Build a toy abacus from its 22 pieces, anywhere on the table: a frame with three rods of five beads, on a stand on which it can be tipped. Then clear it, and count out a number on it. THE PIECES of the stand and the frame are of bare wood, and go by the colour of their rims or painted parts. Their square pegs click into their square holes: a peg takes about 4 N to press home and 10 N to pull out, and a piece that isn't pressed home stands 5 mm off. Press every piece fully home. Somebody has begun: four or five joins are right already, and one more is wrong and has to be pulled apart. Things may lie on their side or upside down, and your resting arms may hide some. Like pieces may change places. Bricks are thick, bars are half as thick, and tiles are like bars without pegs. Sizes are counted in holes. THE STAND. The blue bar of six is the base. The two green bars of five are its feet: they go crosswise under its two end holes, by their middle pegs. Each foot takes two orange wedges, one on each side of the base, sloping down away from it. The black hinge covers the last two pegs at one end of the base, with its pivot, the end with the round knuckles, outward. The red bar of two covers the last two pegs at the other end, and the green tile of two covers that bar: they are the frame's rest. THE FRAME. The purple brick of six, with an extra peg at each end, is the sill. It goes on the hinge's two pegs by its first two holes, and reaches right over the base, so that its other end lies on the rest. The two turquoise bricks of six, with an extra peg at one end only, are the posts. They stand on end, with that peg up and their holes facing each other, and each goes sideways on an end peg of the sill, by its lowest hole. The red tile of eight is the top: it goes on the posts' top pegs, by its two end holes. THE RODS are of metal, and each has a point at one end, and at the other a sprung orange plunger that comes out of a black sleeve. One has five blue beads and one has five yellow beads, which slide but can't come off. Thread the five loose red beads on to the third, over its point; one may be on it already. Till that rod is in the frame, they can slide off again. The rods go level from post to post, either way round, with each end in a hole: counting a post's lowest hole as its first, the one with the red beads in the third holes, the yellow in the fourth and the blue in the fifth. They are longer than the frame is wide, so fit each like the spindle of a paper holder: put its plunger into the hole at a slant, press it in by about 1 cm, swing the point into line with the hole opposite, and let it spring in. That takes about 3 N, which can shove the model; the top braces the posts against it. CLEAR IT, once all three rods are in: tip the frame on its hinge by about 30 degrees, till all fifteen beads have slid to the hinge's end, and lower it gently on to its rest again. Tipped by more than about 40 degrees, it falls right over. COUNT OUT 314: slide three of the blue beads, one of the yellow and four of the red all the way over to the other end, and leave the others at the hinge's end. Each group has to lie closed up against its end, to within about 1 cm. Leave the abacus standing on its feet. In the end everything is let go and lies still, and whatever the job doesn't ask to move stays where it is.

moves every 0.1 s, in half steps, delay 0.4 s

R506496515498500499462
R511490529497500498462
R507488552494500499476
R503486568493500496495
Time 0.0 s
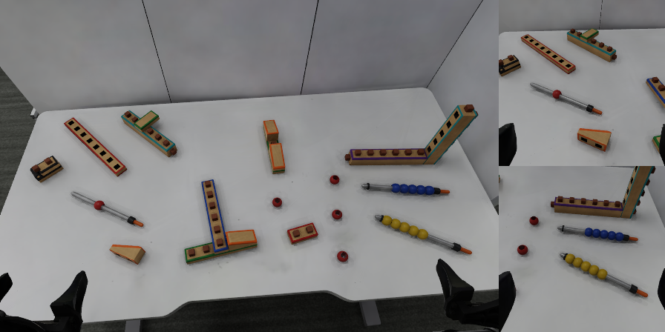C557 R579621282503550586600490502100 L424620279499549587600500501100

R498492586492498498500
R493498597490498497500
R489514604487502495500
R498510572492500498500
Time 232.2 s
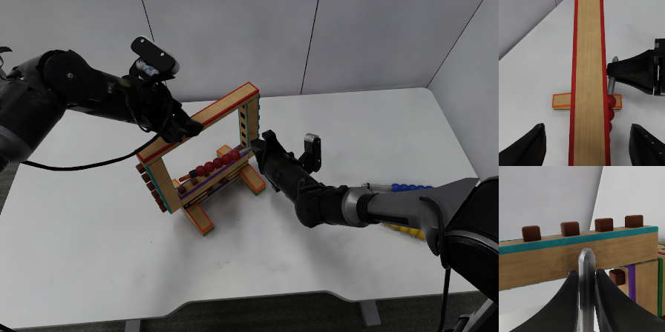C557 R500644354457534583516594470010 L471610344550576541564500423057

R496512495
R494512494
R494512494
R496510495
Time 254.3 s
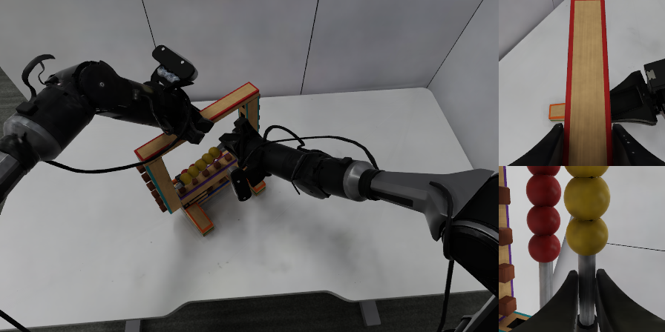C557 R484636351428534560475406522011 L476616348550576542564500423031

R510504515
R510504515
R510504515
R509504512
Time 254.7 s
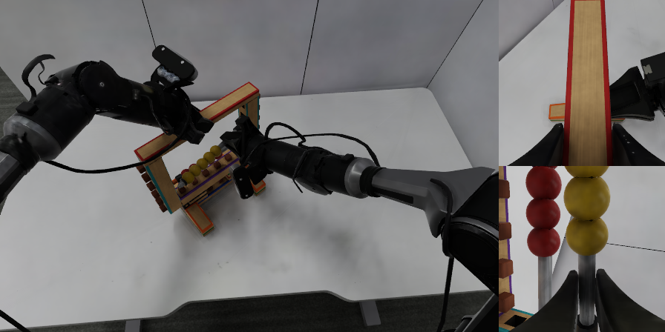C557 R485636352427534559474406522011 L476616348550576542564500423031

R507504508
R504504505
R503504504
R503504502
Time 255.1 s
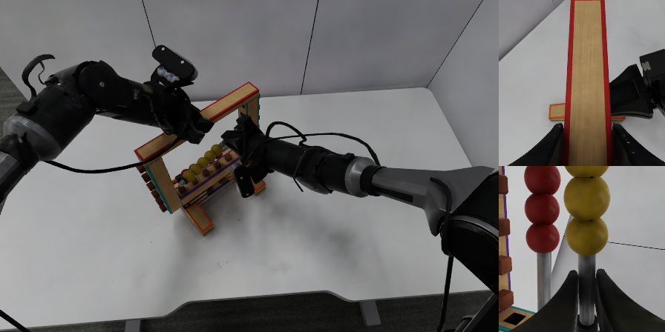C557 R485636353427533560474406521011 L476616348550576542564500423031

R503502502
L499504497
L499504497
R502506501498508499491 L499504497
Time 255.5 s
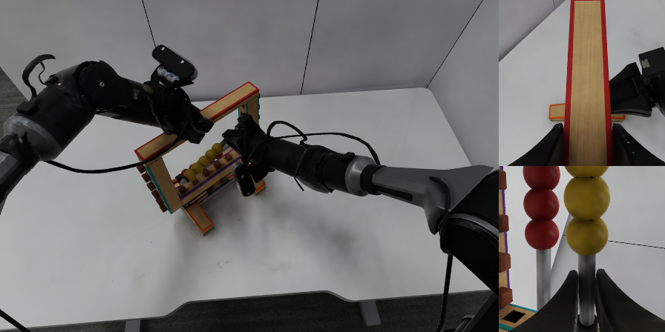C557 R485636354427533560475406521011 L476616348550575542564500423031

R499508502497512498491
R499508502497516498491
R497506501496518500491
R496506503496518500491
R498504503496518500490
R499504502497516501490
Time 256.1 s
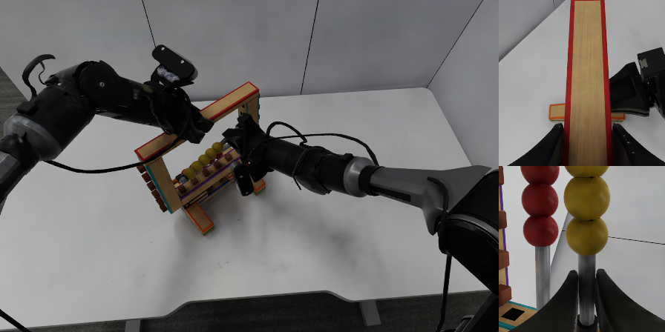C557 R485636354429533563475406521011 L476616348550575542564500423031

R499502502497514501491
R500502500497510501491
R500502500496508503491
R499502497496504503491
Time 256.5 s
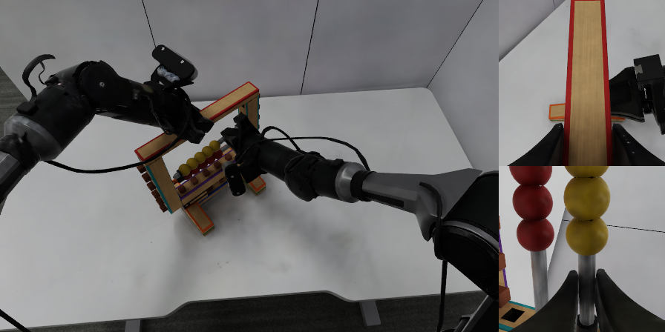C557 R485636355436533569476406523011 L476616348550575542564500423031

R500502496
R500502496
R500502496
R500502496
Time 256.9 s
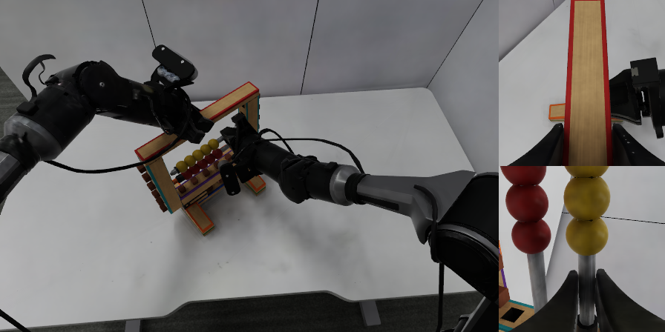C557 R484636356439533572477406524011 L476616348550575542564500423031

R500502496
R502502497
hold
hold
R497504494
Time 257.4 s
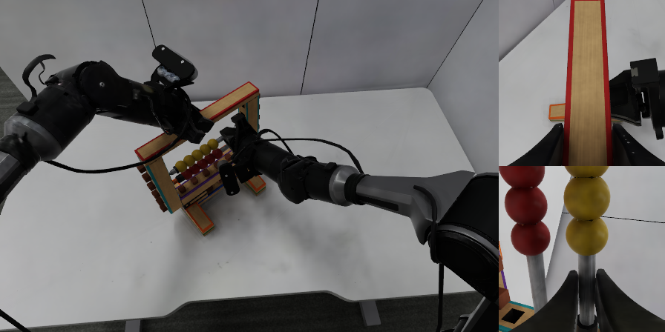C557 R484636356439533572478406525011 L476616348550575542564500423031

R491506488498502499491
R486502485
R484500484
R488500489
R491498492
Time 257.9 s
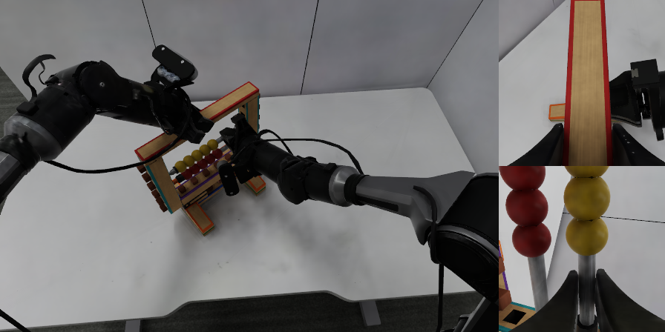C557 R484637355439533572478406526011 L476616348550575542564500423031

R491498495
R491498495
R491496495
R491498495
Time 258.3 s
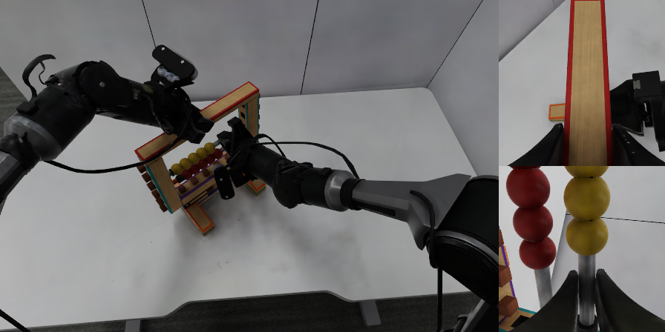C557 R483637354441535573479406527011 L476616348550575542564500423031

R493498496
R493498496
R493498496
R493498496
R493498496
R495498497
R497498498
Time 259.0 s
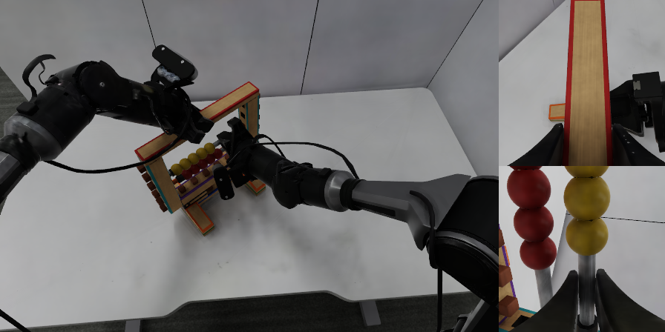C557 R483637353441535573479406527011 L476616348550575542564500423031

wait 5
R499498502502500501514
R499498502502500501512
R500500500499500502509
hold
R501504498
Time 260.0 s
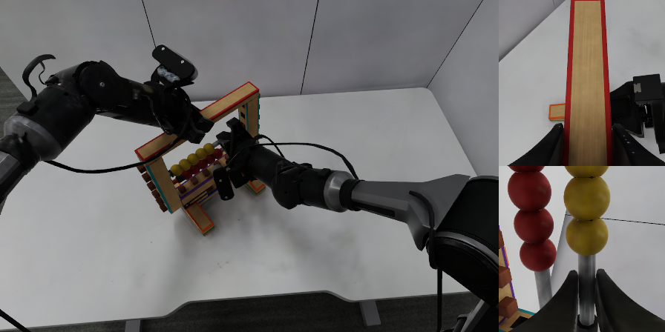C557 R482637353441534573478406526012 L476616348550575542564500423031

R501504498
R512496484
R522490469497500496500
R543484453496500495500
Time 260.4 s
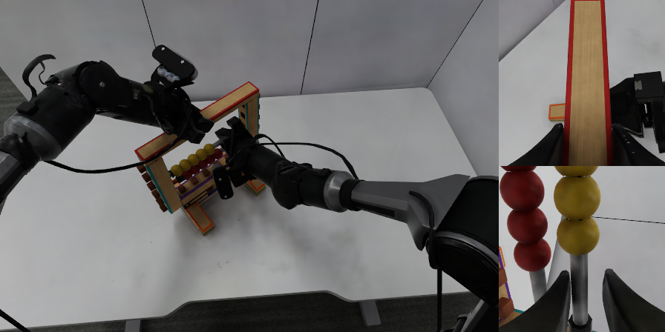C557 R482636354441533573480406526022 L476616348550575542564500423031

R556484442492500493500
R586514466475506488500
R610546493460512482500
R629578520445518476500
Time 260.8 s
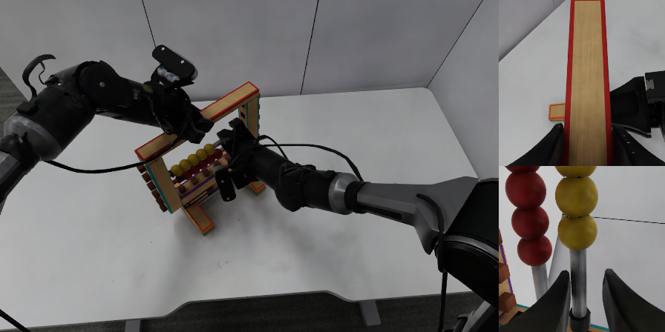C557 R484635351441533573479406526022 L476616348550575542564500423031

R635592533439522475500
R636590531438524476519
R636582528438528479519
R648580519438532476509
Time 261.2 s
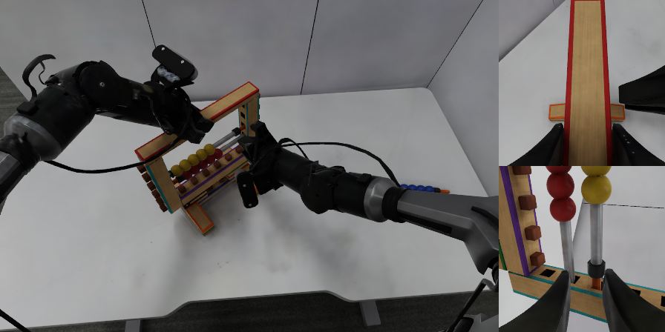C557 R497636347446546570475411539022 L476616348550575542564500423031

R657578510439532475500
R659570495438534479500
R659564486440536480500
R658554472440538480500
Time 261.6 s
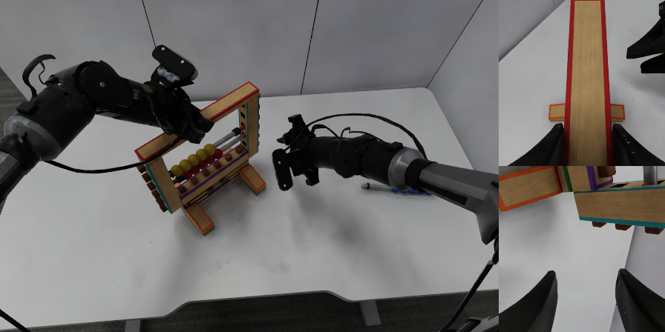C557 R519649353462572557473432568040 L476616348550575542564500423031

R657548462442540481500
R646540453446538481500
R632534448450536483500
R611532450457530487500
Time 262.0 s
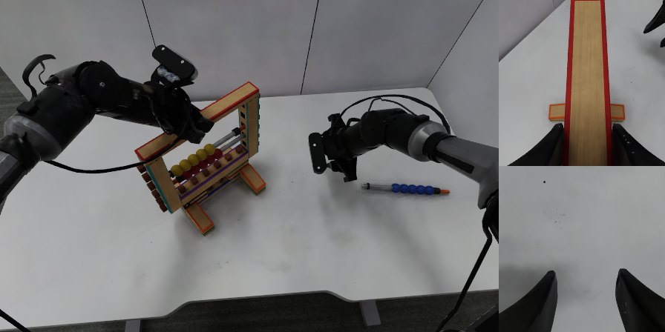C557 R544658354480591537483460590040 L476616348550575542564500423031

R594530452462526490500
R559538464473516494500
R533544475484510496500
R513534485492504498500
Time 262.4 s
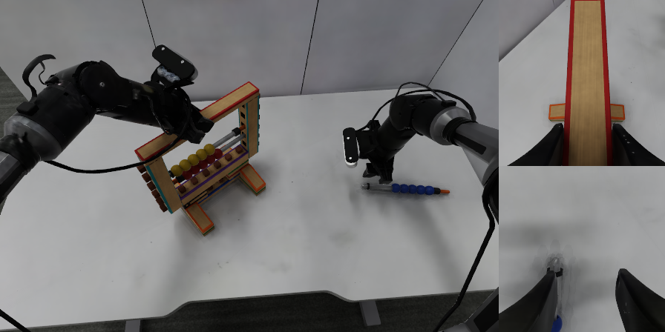C557 R567664350495599514501486599040 L476616348550575542564500423031

R507522488494502499500
R506512490
R506508490
R505508491
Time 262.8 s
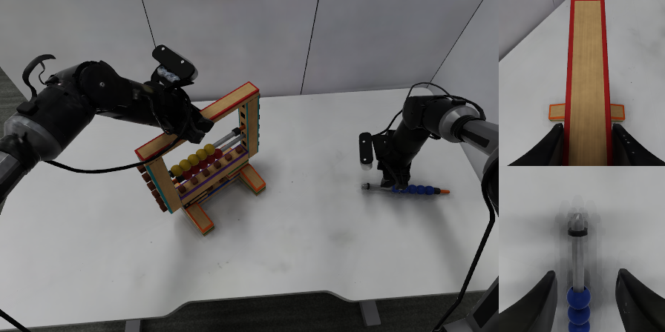C557 R576669345500600502510498600040 L476616348550575542564500423031

R505508491
R503506490
R502504492
R501502494
hold
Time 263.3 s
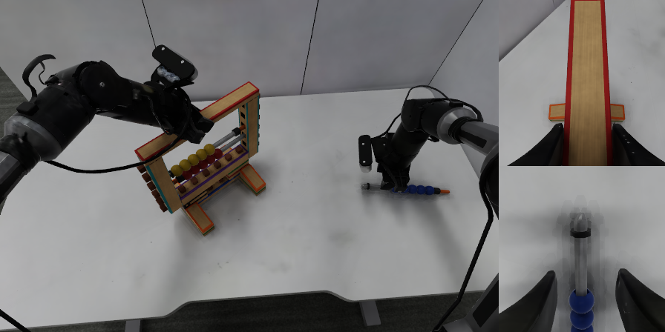C557 R576670345500600501510499599040 L476616348550575542564500423031

hold
hold
hold
R500518500
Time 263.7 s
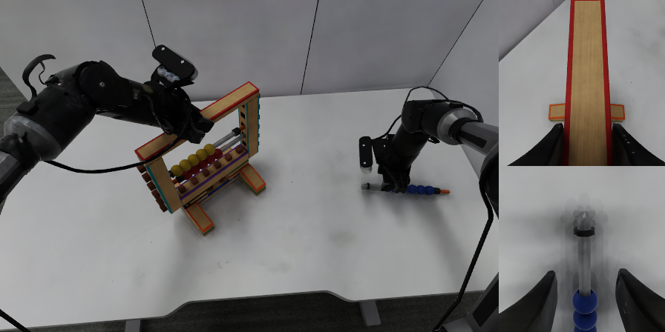C557 R577671344500600500510500599040 L476616348550575542564500423031

R501538498
R501550498
R501550503
R500532504
R500514504
R500502504502500501460
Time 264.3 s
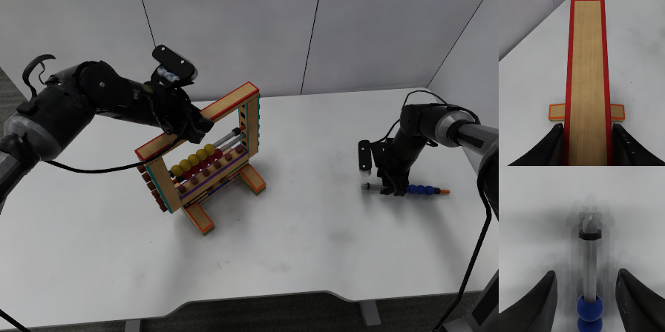C557 R577674343500600499510501599040 L476616348550575542564500423031

R500500504502500501460
R501500503502500501475
R500500504502500501491
R499500502502500501491
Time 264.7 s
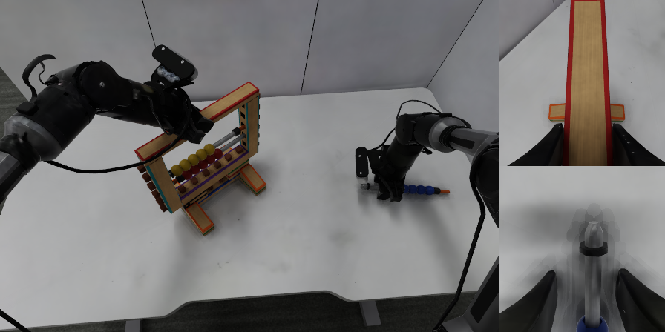C557 R577679343500600499510501599033 L476616348550575542564500423031

R499500502502500501491
hold
hold
hold
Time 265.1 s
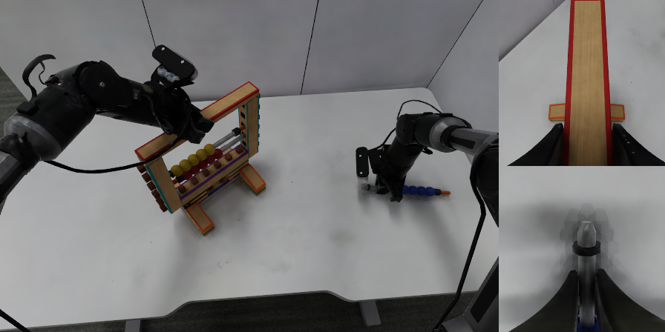C557 R577679343500600500511500599010 L476616348550575542564500423031

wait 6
R499476502
R500450500
R485418503505510503491
R468394507513520505491
R433394513529544514491
R405404518540562523491
R387414517547576538491
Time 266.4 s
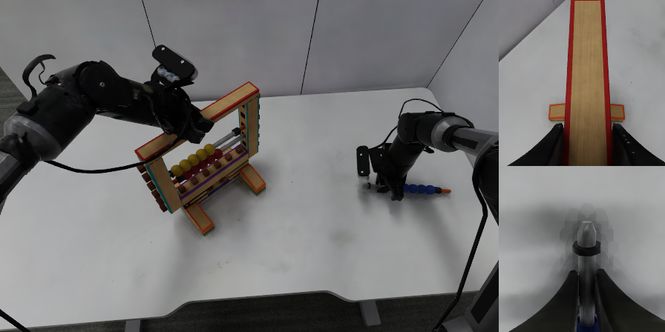C557 R577677344500600501510499600010 L476616348550575542564500423031

R384420519550580549491
R385418518548580561491
R387416517546578569491
R392418513538576579491
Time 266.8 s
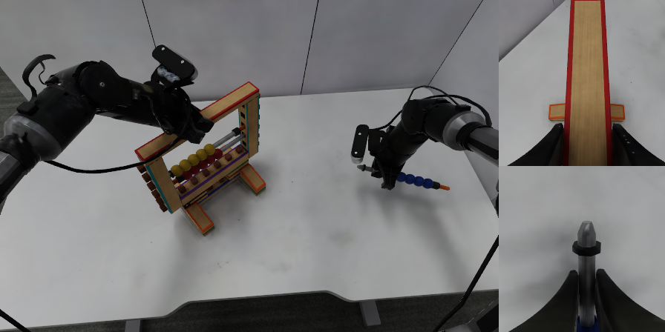C557 R568662346495598519532484593010 L476616348550575542564500423031

R396420510532572587491
R401424509523566593491
R406426509518562598491
R409430511514556602491
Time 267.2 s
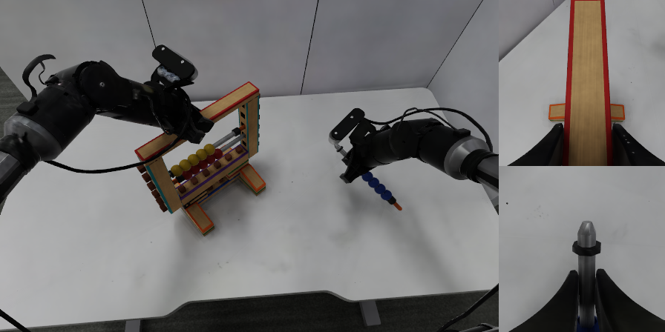C557 R549651349481585549574479565010 L476616348550575542564500423031

R411432512509552606491
R413436513503546609491
R411442512500538610491
R413452508495532610491
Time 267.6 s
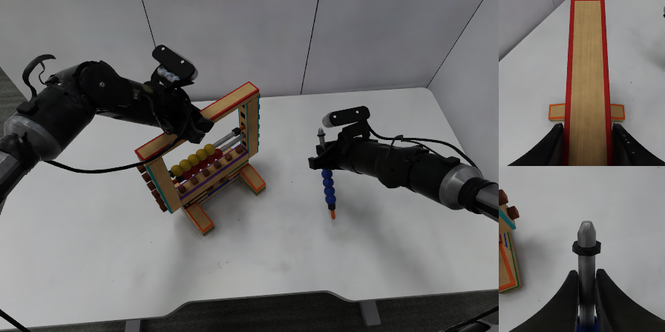C557 R534642350467565569594515531010 L476616348550575542564500423031

R415458507493530611491
R423462502491524605491
R429466496490518600491
R435472493490512584491
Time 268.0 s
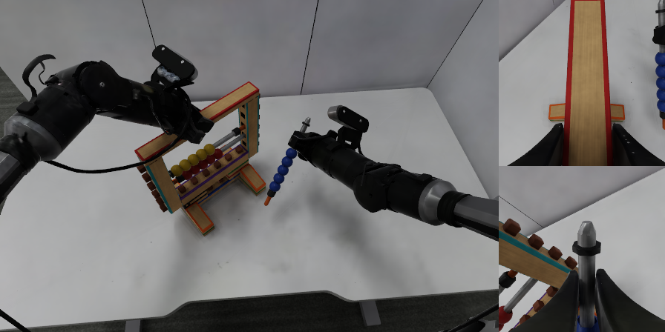C557 R520634352457541581576564507010 L476616348550575542564500423031

R437478490491508573491
R440482496493504549491
R441480503497502530491
R449480508500500516491
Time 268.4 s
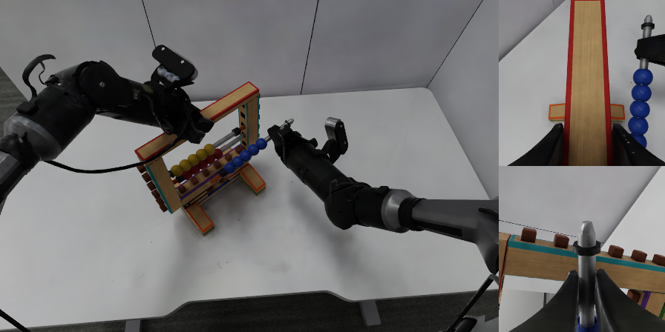C557 R509630352453521586532595494010 L476616348550575542564500423031

R457480508501498510491
R465482505503498506491
R469482503
R477484501
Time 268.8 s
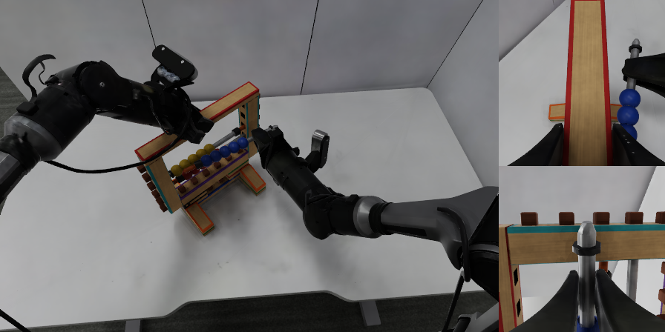C557 R500631351453514587509599489010 L476616348550575542564500423031

R482484499
R485482498
R485482498
R485482498
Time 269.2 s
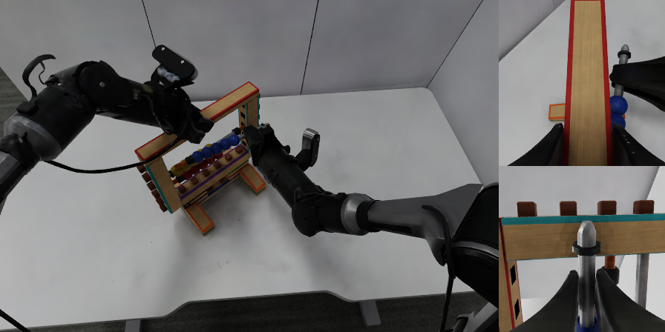C557 R497630353453513587508599489010 L476616348550575542564500423031

R487482499
R489486499
R494492499
R495496497
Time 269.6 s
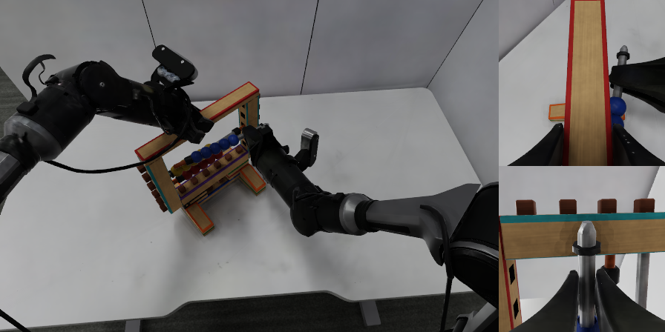C557 R496630353453513587507599489010 L476616348550575542564500423031

hold
hold
hold
hold
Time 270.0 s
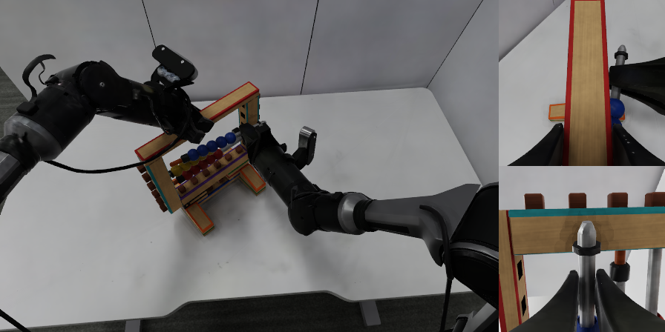C557 R495629353452511587506599490010 L476616348550575542564500423031

hold
R497498501
R494498499
R493496496
R491498495
R493500496
R493502496
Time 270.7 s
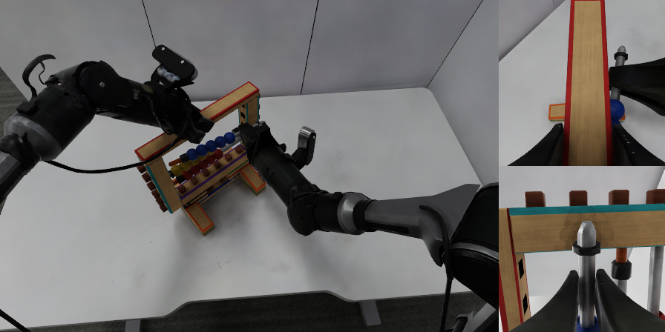C557 R494628353452511587505599490010 L476616348550575542564500423031

R491504495
R491504495
R482506492
R475506488498498499491
